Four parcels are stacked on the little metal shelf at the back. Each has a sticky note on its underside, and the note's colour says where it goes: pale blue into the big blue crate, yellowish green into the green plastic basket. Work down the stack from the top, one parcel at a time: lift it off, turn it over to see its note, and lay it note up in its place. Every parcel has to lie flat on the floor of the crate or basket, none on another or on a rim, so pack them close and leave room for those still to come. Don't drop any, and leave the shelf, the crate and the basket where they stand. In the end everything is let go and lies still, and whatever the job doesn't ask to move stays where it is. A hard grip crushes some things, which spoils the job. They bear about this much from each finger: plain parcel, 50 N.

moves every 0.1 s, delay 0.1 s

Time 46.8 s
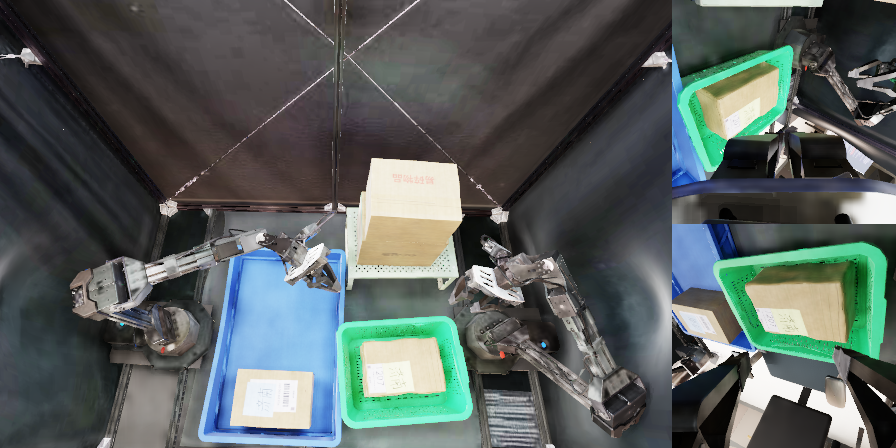C563 R576710308447583482584548474064 L504709317582547467444580477000

R505482530479521510500 L496480536473485495500
R507480535478522514500 L497482537473486495500
R508479538477523517500 L498483537472487494500
R509478540477523520500 L498485537472487494500
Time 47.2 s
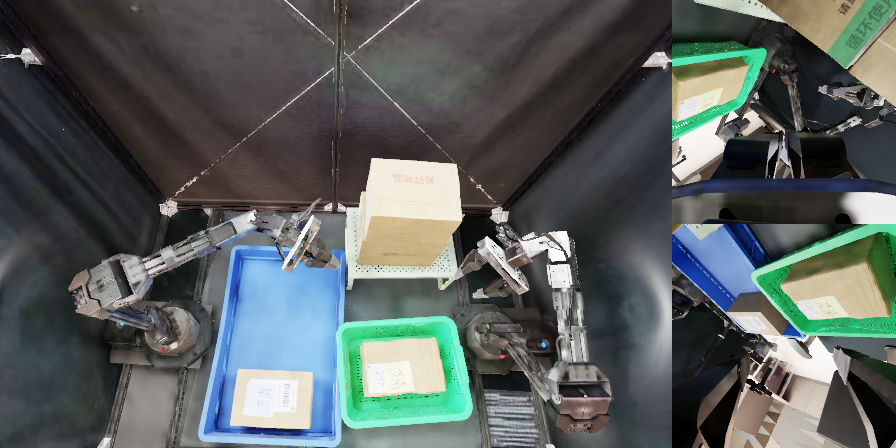C563 R578704319430569479565547441064 L503701329590531469457570443000

R510478542476522521500 L498485537472487494500
R509478543476520523500 L499485538472488494500
R508479545477519524500 L499485538472488493500
R505479545477518525500 L500485537472488493500
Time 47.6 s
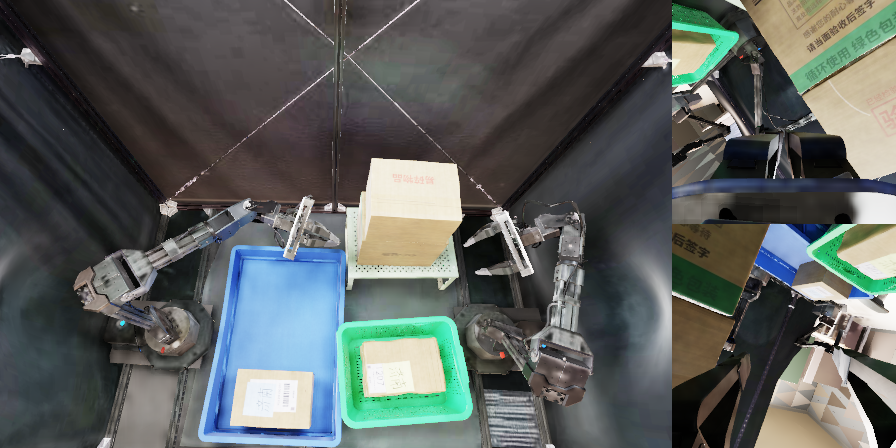C563 R582697334411543483534538414064 L503696341596515477472548417000

R503479545477517526500 L501485536471489493500
R502480541478516525500 L503487533473490493500
R501481537480514524500 L503487530476491493500
R500484531483512521500 L504487525480492493500
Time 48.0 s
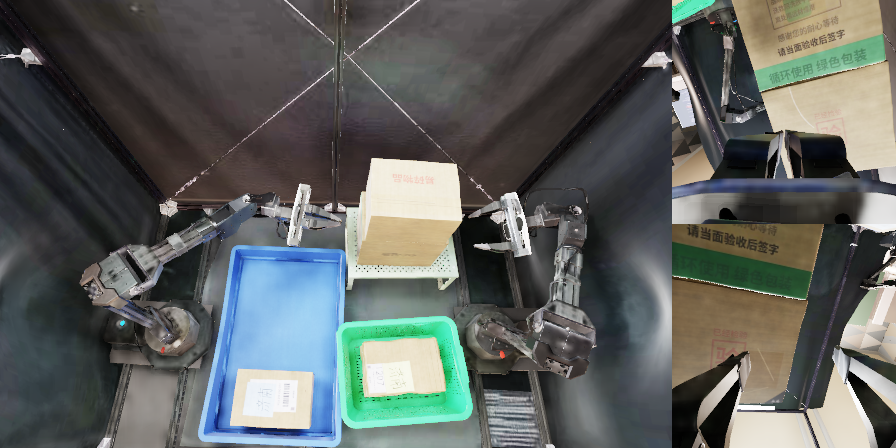C563 R582691349401512494508518402064 L505692352599503486486519403000

R499486526486510518500 L505487521482493494500
R497489519489508514500 L507489516486495495500
R494491514491506512500 L509491512489496495500
R493494508495504508500 L509493507494498496500
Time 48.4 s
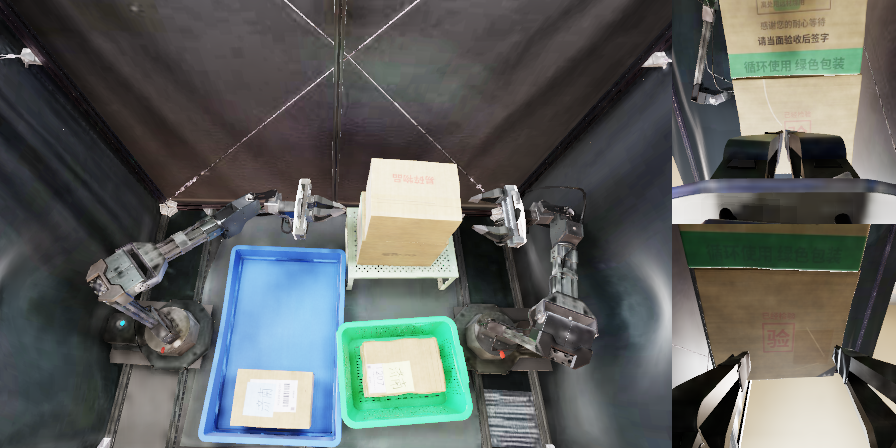C563 R581688356400496503497505400064 L507690358600497494494503400000

R493496504497502505500 L508494501497500497500
R496497501499501503500 L505494499
R498497499 L502494499
R500497498 L501494499
